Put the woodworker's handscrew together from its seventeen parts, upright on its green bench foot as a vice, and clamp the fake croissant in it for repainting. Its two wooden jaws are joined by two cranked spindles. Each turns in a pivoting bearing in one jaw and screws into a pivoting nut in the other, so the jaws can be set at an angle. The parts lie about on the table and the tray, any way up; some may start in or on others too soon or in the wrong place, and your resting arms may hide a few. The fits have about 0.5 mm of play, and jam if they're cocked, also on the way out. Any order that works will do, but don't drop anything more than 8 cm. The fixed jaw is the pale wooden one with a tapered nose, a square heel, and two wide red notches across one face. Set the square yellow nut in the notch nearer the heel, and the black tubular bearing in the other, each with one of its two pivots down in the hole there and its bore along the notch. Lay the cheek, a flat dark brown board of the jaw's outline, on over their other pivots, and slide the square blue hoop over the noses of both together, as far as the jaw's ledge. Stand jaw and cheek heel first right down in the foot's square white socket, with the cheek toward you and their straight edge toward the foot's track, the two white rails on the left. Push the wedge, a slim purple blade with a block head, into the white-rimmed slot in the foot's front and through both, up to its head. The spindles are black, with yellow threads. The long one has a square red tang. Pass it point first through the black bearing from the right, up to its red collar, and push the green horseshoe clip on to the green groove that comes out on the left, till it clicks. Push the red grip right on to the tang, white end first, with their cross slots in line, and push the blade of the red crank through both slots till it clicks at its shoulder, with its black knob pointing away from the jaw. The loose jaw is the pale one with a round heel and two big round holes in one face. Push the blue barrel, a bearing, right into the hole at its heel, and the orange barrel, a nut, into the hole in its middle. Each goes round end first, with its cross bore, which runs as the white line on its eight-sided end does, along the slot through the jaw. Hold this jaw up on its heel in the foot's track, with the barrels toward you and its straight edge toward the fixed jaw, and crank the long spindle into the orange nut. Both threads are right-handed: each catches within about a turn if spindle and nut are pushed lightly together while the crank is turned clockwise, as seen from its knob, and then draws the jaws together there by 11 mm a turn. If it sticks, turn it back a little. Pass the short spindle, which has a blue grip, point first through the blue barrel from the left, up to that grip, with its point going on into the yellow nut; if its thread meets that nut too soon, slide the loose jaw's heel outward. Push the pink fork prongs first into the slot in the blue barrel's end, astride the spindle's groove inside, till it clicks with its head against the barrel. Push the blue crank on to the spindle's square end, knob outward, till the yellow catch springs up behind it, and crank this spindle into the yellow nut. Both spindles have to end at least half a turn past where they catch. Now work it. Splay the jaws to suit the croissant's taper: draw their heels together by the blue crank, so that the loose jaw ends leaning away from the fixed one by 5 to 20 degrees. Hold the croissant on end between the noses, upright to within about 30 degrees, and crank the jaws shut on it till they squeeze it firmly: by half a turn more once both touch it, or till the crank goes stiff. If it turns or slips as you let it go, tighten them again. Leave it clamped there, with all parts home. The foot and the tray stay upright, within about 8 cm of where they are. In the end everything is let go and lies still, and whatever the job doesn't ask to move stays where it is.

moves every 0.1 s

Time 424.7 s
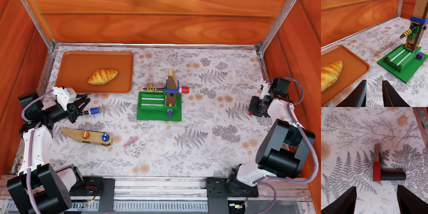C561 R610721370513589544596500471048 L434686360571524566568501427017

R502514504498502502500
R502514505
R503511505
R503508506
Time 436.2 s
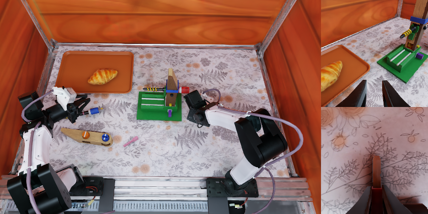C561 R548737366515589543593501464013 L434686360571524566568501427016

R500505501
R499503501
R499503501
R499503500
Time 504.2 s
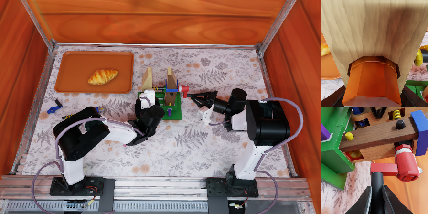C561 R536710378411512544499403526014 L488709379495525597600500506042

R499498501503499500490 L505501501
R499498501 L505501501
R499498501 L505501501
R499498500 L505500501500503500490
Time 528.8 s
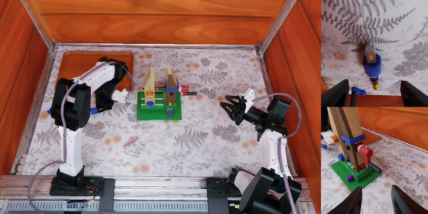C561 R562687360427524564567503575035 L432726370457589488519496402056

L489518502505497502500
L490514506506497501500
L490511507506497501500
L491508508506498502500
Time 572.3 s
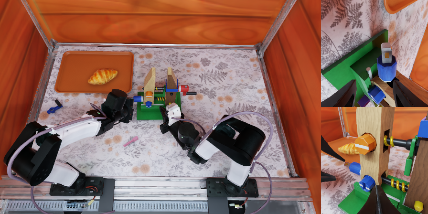C561 R503706362446509584584503554000 L472717370534569564513429569040

R548484504 L499493490505511506500
R544491501498500497500 L500491491506512506500
R546499500496499494500 L499493491506512507500
R557498499495498492500 L497494489506514508500
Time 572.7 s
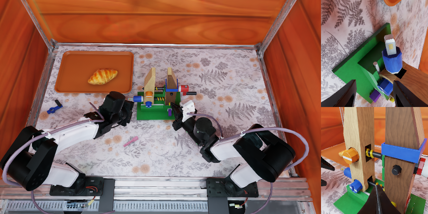C561 R514699363442508581581504558000 L472717367537569563526428564040

R547500500497500494500 L498493492506511506500
R542506496495498493500 L497494492506512506500
R543514494492496491500 L496494491506513507500
R552510494492497491500 L495494490507514508500
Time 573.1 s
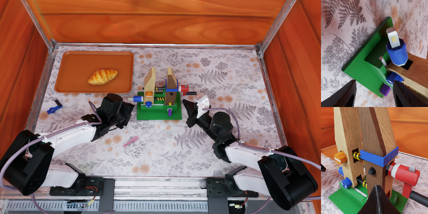C561 R526694363438509578579502562000 L471717364540569561538427557040

R553504493494496492500 L496493489507515508500
R548507491492494492500 L496494488507516509500
R543509492492493493500 L496495489507515509500
R541501492493493494500 L496495488507516509500
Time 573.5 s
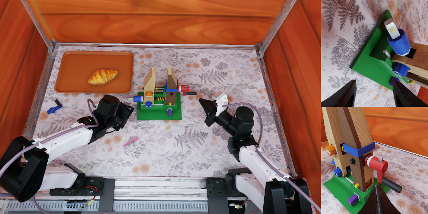C561 R540692363436515575576501565000 L470717361542569559550428548040

R541497491494492495500 L495496487507517509500
R539495490495492496500 L495496488507516509500
R539495489496492496500 L495496486507518510500
R538497488495492496500 L496496484508520511500
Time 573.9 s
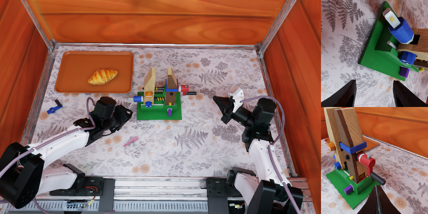C561 R554686362430519569570500571000 L469717357545570556565431533040

R532503490494494497500 L495497482509522512500
R523506489494495498500 L494498481509523513500
R512511488494497499500 L494499481509523514500
R507512490495500500500 L494499480509524514500
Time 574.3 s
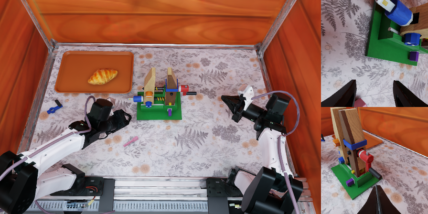C561 R560684361425521562564500577000 L468717352548571551578438513040

R507511493496503500500 L494499480509524514500
R509510496497504499500 L493499479508524513500
R510510497497505499500 L494500479508524513500
R510510498496506499500 L494500479508524514500
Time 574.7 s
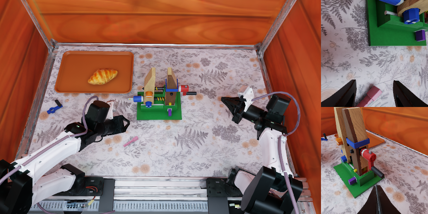C561 R560685360424521561563500578000 L466717347549573547585448493040

R508508498497505499500 L494501478508524514500
R505507499497504499500 L493500478508524514500
R503506499498503499500 L494499478508525513500
R502505499499503499500 L495499479508525513500
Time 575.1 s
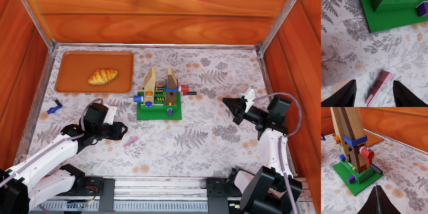C561 R561686359426523563565502576000 L464718341548577541587463467040

R502504500 L495499479508525513500
R502502501 L495498479509525513500
R502500502 L495496480509525513500
R501499502 L496495480509525513500
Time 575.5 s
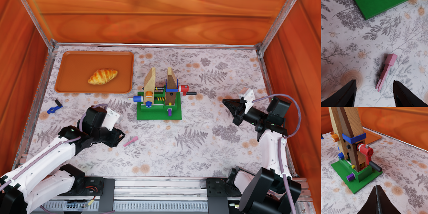C561 R562687359427524564566502575000 L462719336547581536582475449040

L496496480509525513500
L495494481509524513500
L495494484510523513500
L495495485510522513500
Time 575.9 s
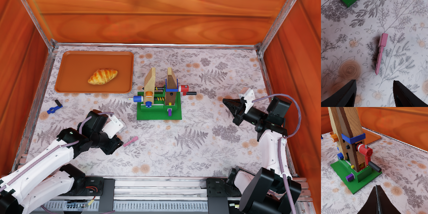C561 R562687359427524564567502575000 L461720329545584530569488429040

L498499492509518510500
L500501498508513507500
L502503501506508505500
L502505501504506504500
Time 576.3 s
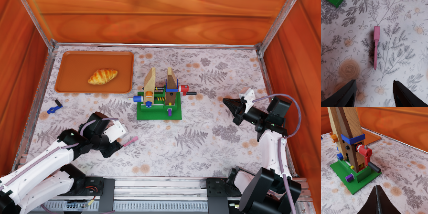C561 R562687360427523565567502574000 L461721326543586528557498418040

L503506503504503503500
L504506506504502501500
L506505508504501500500
L506503509504500499500
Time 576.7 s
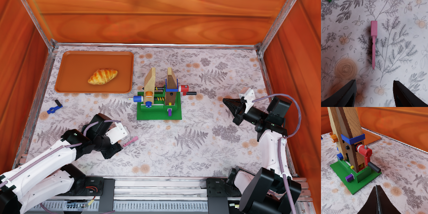C561 R562687360427523565567502574000 L461725326541588526556499417040

L506500508505500499500
L505497507505500499500
L504496506505500498500
L503496506504499498500
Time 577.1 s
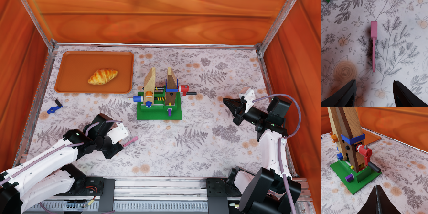C561 R562687360427523565567502574000 L462726326541588526555500416040

L503496506504499499500
L503495506503499499500
L503496505503499499500
L502496504
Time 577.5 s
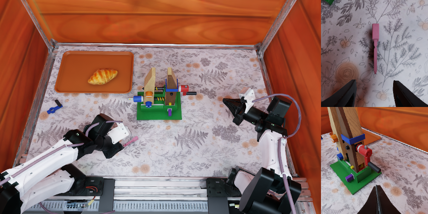C561 R562687360427523565567502574000 L462725327541587528555501416040

L502497503
L501497502
L501498501
L501498500
L501498500
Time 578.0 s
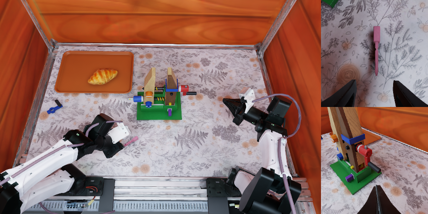C561 R562687360427523565567502574000 L462725328541587529555502417040

hold
hold
hold
L503505502
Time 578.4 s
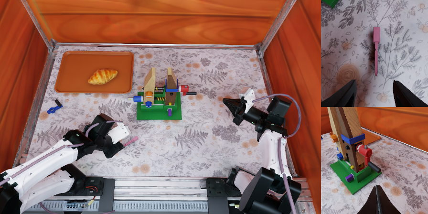C561 R562687360427523565567502574000 L463725328541586529555502417040

L507510504
L510517506
L510522506500500500500
L508522505
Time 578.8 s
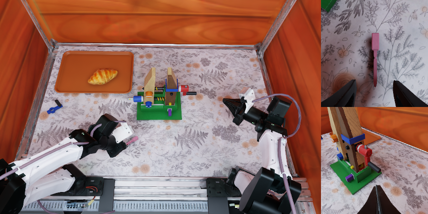C561 R562687360427523565567502574000 L465729329541587529555502417040

L506519505
L507513506
L506513505
L504514503
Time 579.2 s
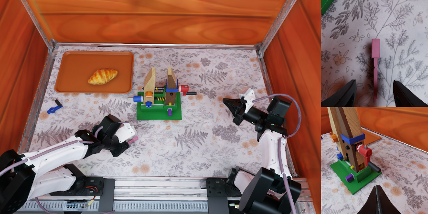C561 R562687360427523565567502574000 L468732331542586530555502417040

L502513501
L501513500
L501514500
L500514499
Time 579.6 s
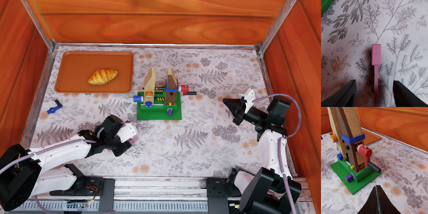C561 R562687360427523565567502574000 L469734332542585531555502417040

L499512498
L498509498
L498508497
L497509496
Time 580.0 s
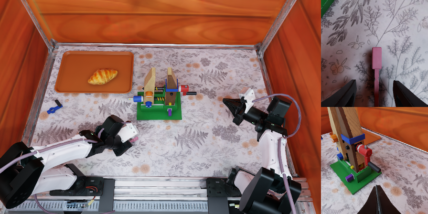C561 R562687360427523565567502574000 L470734333543585531555503417040

L496509496
L496508496
L497504498
L499502499
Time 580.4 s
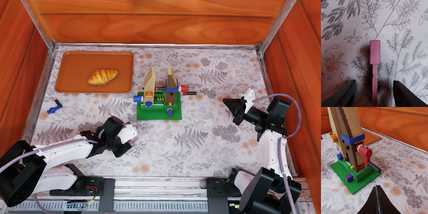C561 R562687360427523565567502574000 L469736332542586530555502417040

hold
hold
hold
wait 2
L500500500500500500461
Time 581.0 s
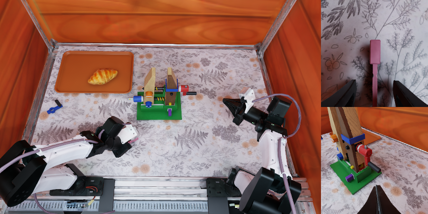C561 R562687360427523565567502574000 L469737332541586530555502417040

L500500500500500500461
L500500500500500499484
hold
hold
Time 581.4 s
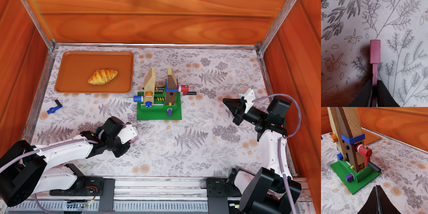C561 R562687360427523565567502574000 L469737332542586530555502417004

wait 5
L500495499
L500491499
L500479499
L500468499
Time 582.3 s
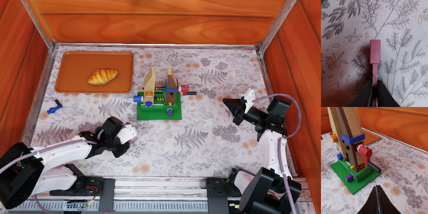C561 R562687360427523565567502574000 L469735331542586530555502417005

L505459501500503499497
L509456503501506497497
L514462501502512495497
L519467498503518493497
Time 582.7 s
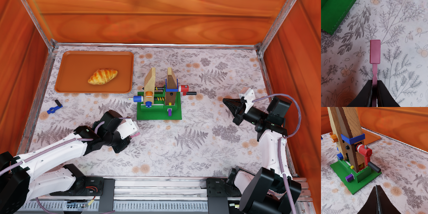C561 R562687360427523565567502574000 L472724333547583531551503414004

L524468499504522490497
L528465501506525488497
L531463503507526486497
L533464503508527486497
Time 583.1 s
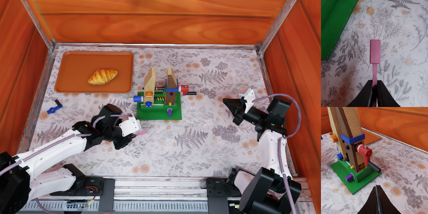C561 R562687360427523565567502574000 L478717333559577523534502406005

L535463503508528485497
L536460505510528483497
L537457506511528481497
L537456506512528481497
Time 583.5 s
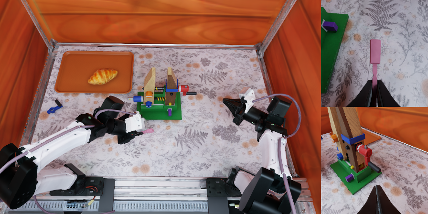C561 R562687360427523565567502574000 L486711334572569511512504401005

L536456505511527481497
L534457505511526482497
L527462504509522484497
L521468503508518486497
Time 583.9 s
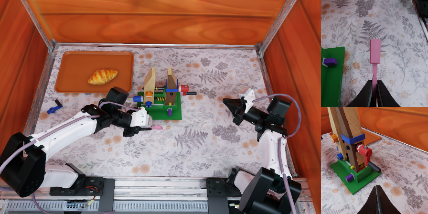C561 R562687360427523565567502575000 L494703335581559500492511401005

L514476501506512490497
L510481500504508492497
L508483501503506494497
L507484502503505494497
